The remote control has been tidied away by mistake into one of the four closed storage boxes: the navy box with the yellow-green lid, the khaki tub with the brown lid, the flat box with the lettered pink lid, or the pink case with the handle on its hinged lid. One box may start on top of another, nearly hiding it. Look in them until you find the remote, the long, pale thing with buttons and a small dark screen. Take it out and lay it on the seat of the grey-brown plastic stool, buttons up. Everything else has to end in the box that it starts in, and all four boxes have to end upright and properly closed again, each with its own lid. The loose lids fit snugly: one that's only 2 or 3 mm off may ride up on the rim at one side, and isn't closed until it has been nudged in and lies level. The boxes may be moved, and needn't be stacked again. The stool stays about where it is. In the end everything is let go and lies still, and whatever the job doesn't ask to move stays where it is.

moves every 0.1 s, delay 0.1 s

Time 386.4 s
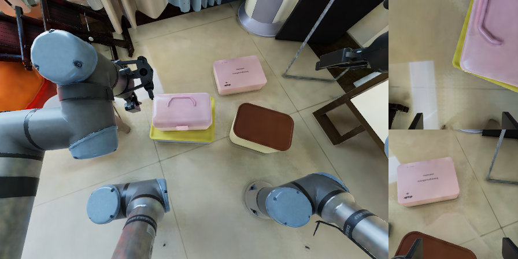C572 R593586323502587548600499499087 L451619323494591541514541410088

L516511494500515508500
L509506497500508504500
L504503499500504502500
L502501499
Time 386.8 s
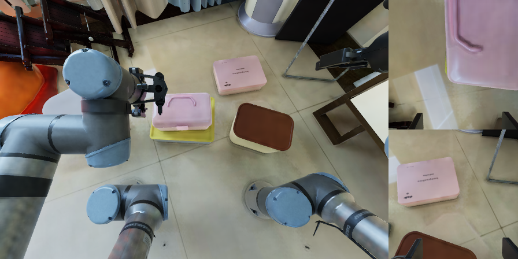C572 R593586323502587548600499499087 L455622321493591541500542409088

hold
hold
L503502499500503501500
L511507496500510505500
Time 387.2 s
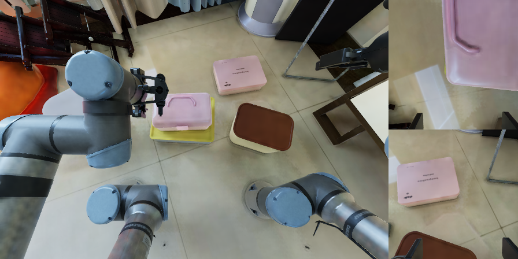C572 R593586323502587548600499499087 L455622321493591541498541409088

L522514490501521511500
L536523483501534519500
L548530474503546526500
L557536464504557532500
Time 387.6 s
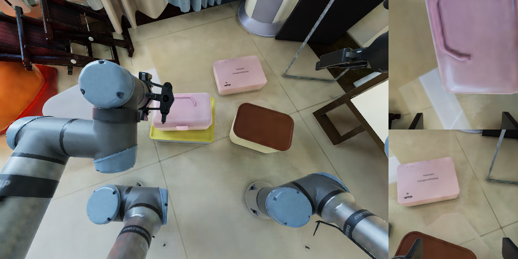C572 R593586323502587548600499499087 L461626318492590544476541412088

L561538455505564536500
L562538447507568538500
L558536442508568539500
L552532440510564538500
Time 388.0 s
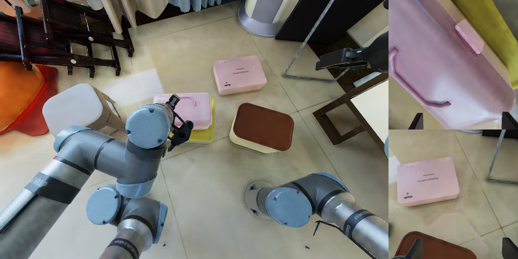C572 R593586323502587548600499499087 L476635308492585552424528441088

L543527442510558534500
L533522449510549529500
L523515460508536522500
L514510474505523514500
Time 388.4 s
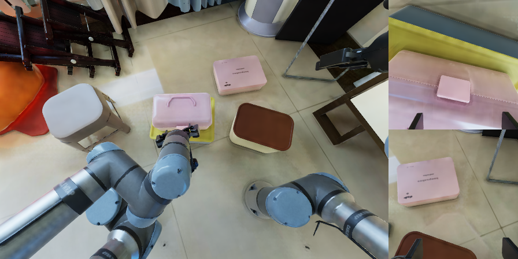C572 R593586323502587548600499499087 L486641294496579562401507485088

L508505485503513508500
L504503492501507504500
L502501497501503502500
hold
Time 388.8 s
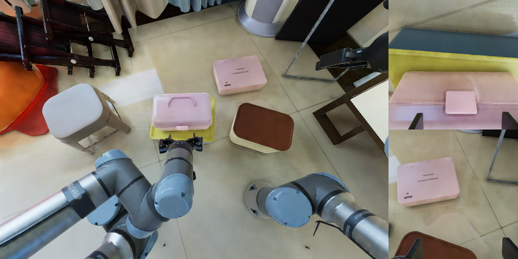C572 R593586323502587548600499499087 L488643291498577564400500496088

hold
hold
hold
hold
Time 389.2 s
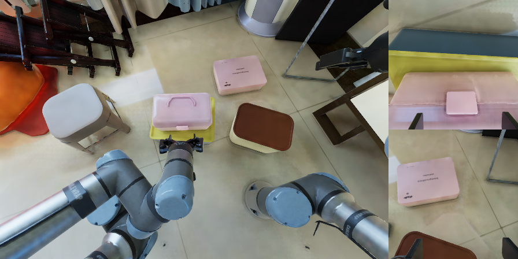C572 R593586323502587548600499499087 L488643291498576565400500497088

L499503503500500500476
L498506506500500500476
L498509510499500500476
L498511512
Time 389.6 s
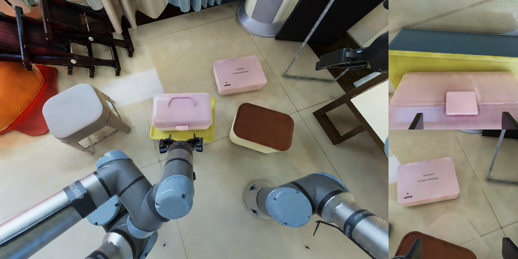C572 R593586323502587548600499499087 L488643291498576565400500497075

L498512513499501500489
L498511513
L498509510
L498508509
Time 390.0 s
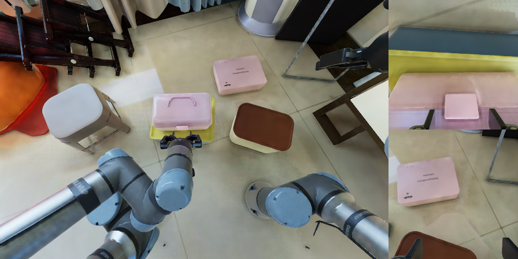C572 R593586323502587548600499499087 L487646294498577564400499497064

L499508508
L499508508
L500508507
L500508507
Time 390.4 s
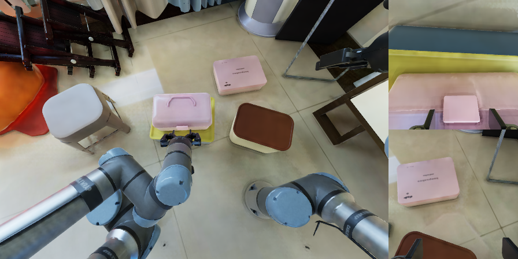C572 R593586323502587548600499499087 L487648296498577564400499498064

L500507506
L499507506
L499506506
L499506505
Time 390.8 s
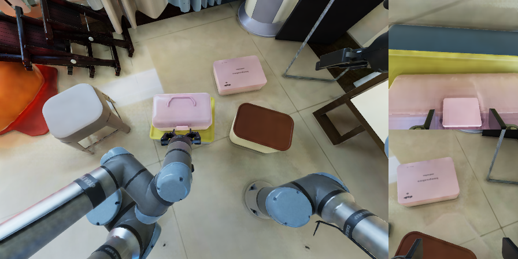C572 R593586323502587548600499499087 L487650298498577564400499498064

L500505505
L500504503
L500503503
L500503503
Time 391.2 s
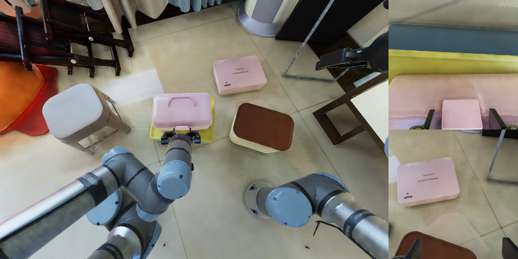C572 R593586323502587548600499499087 L487651299498577564400499498064

L500503503
L500503503
L500503503
L500503503
